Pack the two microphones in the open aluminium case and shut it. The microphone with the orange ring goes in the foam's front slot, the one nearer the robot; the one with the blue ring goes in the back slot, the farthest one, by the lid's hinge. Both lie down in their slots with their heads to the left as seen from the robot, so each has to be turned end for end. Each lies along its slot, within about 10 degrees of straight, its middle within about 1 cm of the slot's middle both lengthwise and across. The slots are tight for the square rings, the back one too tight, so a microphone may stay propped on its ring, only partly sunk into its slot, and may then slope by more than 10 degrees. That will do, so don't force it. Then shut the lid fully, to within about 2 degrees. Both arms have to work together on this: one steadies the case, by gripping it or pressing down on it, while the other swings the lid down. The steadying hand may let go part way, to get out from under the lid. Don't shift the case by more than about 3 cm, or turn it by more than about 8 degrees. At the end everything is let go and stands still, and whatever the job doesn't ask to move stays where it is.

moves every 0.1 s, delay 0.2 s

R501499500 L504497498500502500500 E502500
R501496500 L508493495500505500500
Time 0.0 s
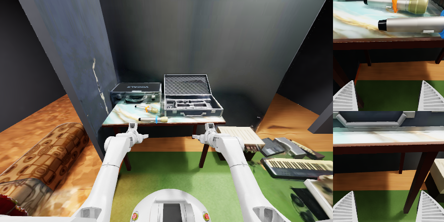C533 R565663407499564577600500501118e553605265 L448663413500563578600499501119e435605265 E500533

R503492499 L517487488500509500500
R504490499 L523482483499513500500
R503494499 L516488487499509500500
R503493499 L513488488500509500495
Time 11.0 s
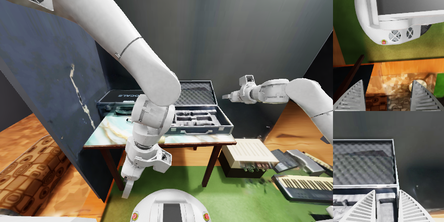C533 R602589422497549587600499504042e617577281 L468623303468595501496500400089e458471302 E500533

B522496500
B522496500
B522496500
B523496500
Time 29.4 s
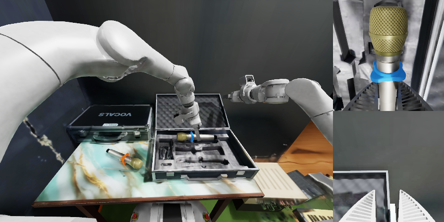C533 R601586423498549587600499503042e614574281 L547632378532595502495499600034e479503317 E500533

L498507499
L499505500e494506505
L499505500e494506505
L498507499
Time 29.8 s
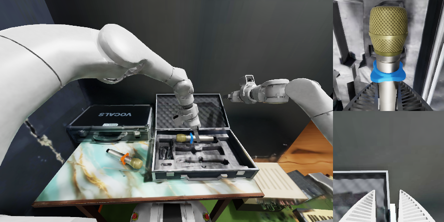C533 R601586423498549587600499503042e614574281 L547634377533595502496499600034e479504317 E500533

L498506500
L499503501500500501523
L499501501500500501523
L498501500500500501522
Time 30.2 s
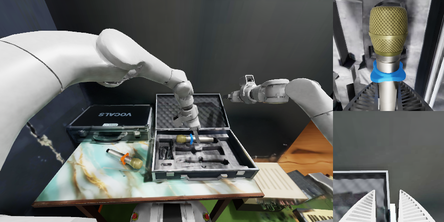C533 R601586423498549587600499503042e614574281 L547635377533594502496499600034e478505318 E500533

L497501500
L497501500
L498501500
hold
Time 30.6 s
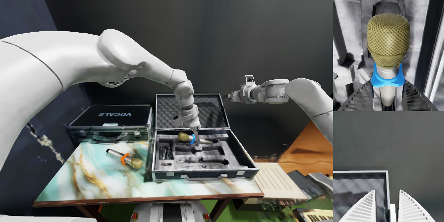C533 R601586423498549587600499503042e614574281 L547635377532595502496499600056e478505318 E500533

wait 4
L500494500
L500487500500499500500
L498477499499496499505
L496469499499494499505
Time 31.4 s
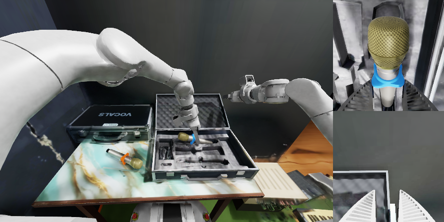C533 R601586423498549587600499503042e614574281 L546634377531595502496499600056e477503318 E500533

L488466500500489499515
L483466498500486499513e469466498
L474474496500483500517
L470482496500480500512
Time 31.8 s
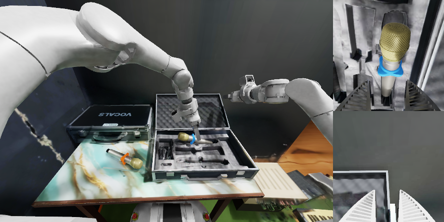C533 R601586423498549587600499503042e614574281 L542622376532595506482500598071e470493317 E500533

L469489494500480500509
L471491494500480499500
L472494494500480499500
L473495495500480499500
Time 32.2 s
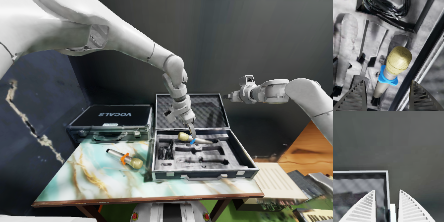C533 R601586423498549587600499503042e614574281 L529618373528595515456499590084e458485316 E500533

L475496496500480499500
L474496496500480499500
L475496496501480499500
L475496496501480499500
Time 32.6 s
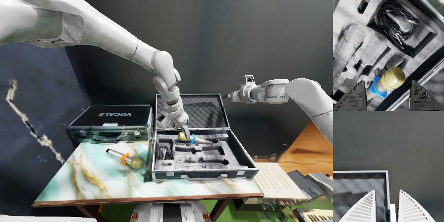C533 R601586423498549587600499503042e614574281 L518617370523595521432499574084e447481314 E500533

L475496496500480499500
L475496497500479498500e475498495
L475497497501479499500e475500496
L474498495501479499500
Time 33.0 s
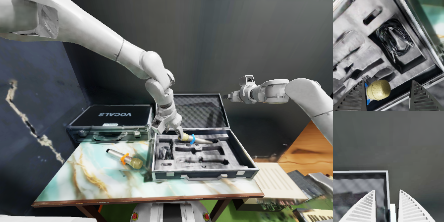C533 R601586423498549587600499503042e614574281 L506617367516595527415499552084e439479312 E500533

L475498495500479499500
L474499496500479499500
L474499496501479499500
L473499495501479499500
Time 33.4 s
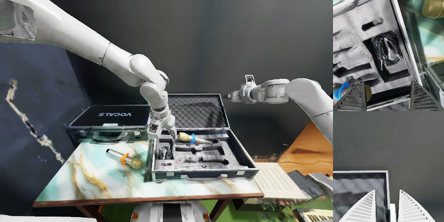C533 R601586423498549587600499503042e614574281 L495617364507595531403499526084e432479310 E500533

L473499495500479499500
L473499496500479499500
L472500496501479499500
L472500495501479499500
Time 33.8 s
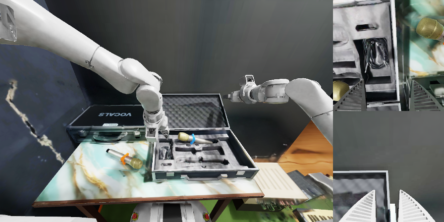C533 R601586423498549587600499503042e614574281 L485617361499595532400499498084e427479308 E500533

L472500494500479500500
L472500494500478500500
L471501494500478500500
L471503493500479499500
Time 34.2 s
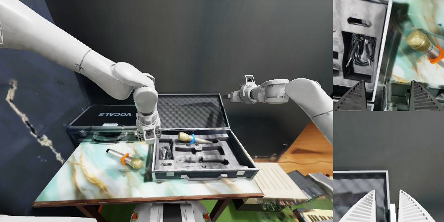C533 R601586423498549587600499503042e614574281 L474617358490594531405499470084e423479307 E500533

L471503493500479499500
L471503492500479500500
L471503492499479500500e500499499
L471503492499479500500e500498499
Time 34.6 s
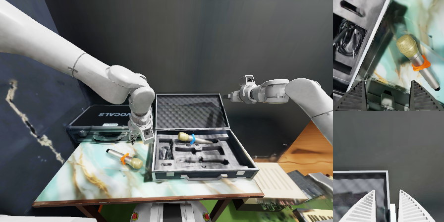C533 R601586423498549587600499503042e614574281 L463617355482594527417500445084e421480306 E500533

L471502497501479500500
L470505497501479500500
L469514496500480500500
L471519498500482500500
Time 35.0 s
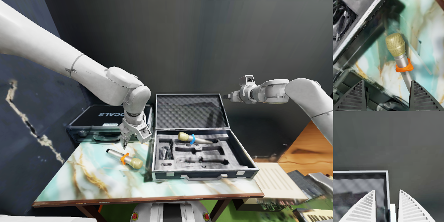C533 R601586423498549587600499503042e614574281 L452619352475595520435499424084e419482306 E500533

L478517498500487500500
L483516498500490500500
L485515499500492500500e499508504
L486514499500493500500e499507504
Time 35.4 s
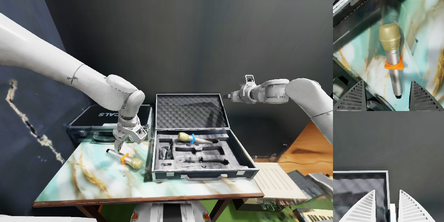C533 R601586423498549587600499503042e614574281 L444625351471594516450499414084e417486308 E500533

L489510501500494500500
L491509501500495500500
L493507500500496500500
L494506500500496500500
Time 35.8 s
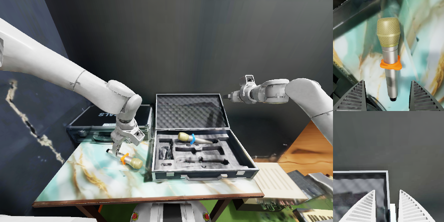C533 R601586423498549587600499503042e614574281 L440629351470595514455499410084e417489309 E500533

L494505500500496500500
L494505500500497500500
L495505500
L494505500500497500500
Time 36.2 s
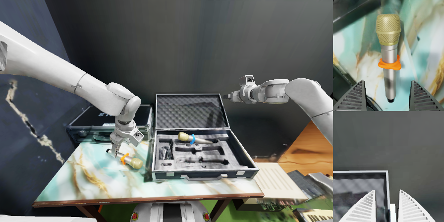C533 R601586423498549587600499503042e614574281 L438631351470595513458499409084e416491310 E500533

L495505501501497500500
L496503501
L497502500
L498501500
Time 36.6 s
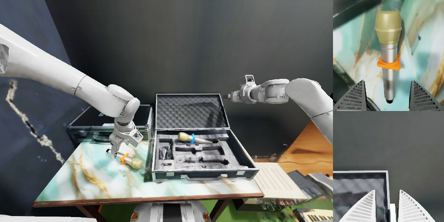C533 R601586423498549587600499503042e614574281 L437633351470594513460500408084e416492310 E500533

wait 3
L498505500500499500493
L498510499499499500493
L496518500499499500486
L495521500500500499491
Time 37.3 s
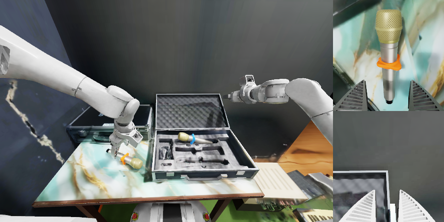C533 R601586423498549587600499503042e614574281 L437634351470594513461500408076e416493311 E500533

L496516500
L497513501
L498512503
L497512502
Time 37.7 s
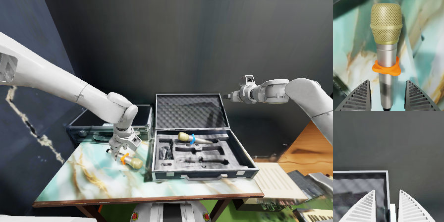C533 R601586423498549587600499503042e614574281 L435641351470595512461500408066e415497312 E500533

L498510503
L499508503
L500505502
L500504502500501500496
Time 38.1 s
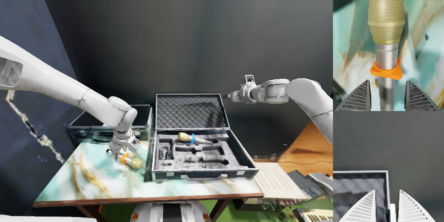C533 R601586423498549587600499503042e614574281 L434645351470595512461500408066e415500313 E500533

L499505503
L499506503
L500506502
L500504502
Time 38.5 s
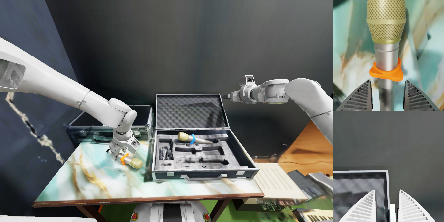C533 R601586423498549587600499503042e614574281 L433646352470595512461500408062e415501314 E500533

L500502502500501500460
L501501502500501500460
L501500502500501500460
L501500501500500500467
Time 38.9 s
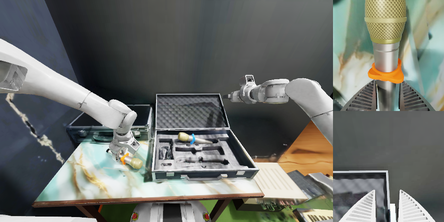C533 R601586423498549587600499503042e614574281 L433647352470595512461500408034e415502314 E500533

L501500501500500500467
L501500501500500500467
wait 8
L501494501500501500490
L501487501
L504474501500504500490
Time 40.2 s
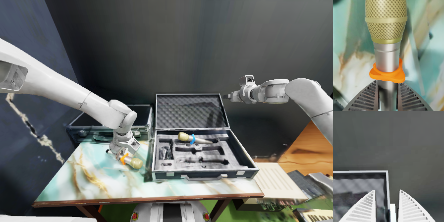C533 R601586423498549587600499503042e614574281 L433647352470595512461500408034e415500313 E500533

L507464501500506500490
L515454503501511500490
L521449503501514500490
L529452501501517499490
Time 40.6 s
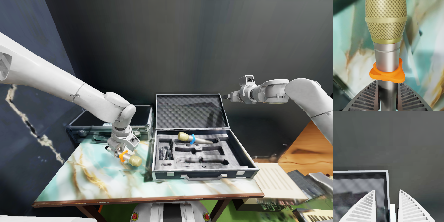C533 R601586423498549587600499503042e614574281 L435635351471595514454499411034e414492309 E500533

L533457501501519500490
L534468499500521500490
L535475499501522500490
L522486499501513500490
